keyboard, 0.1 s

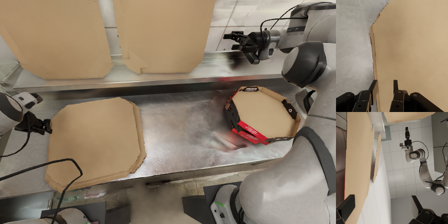R 301 443 607, -99 0 -16, 15 -17 -97, 88. L -516 713 261, 6 100 1, 98 -6 18, 30. Camera 833, 6 88 47, 100 -7 0

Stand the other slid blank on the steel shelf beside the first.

R> r1 x1 L> x1
